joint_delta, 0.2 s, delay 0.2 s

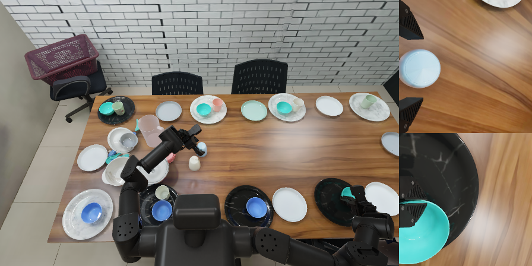R joints -104 -113 125 -63 -47 7 42, 246 -826 55, 53 -13 -84, 13 -96 23, 5. L joints -69 18 -66 -71 27 59 -42, 585 -24 67, 20 -46 -87, -92 -39 0, 90. Camera -89 -24 1273, 55 0 -84, -1 -100 -1

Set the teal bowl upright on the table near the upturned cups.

R498503501506499501506495 L498501501494501508499499
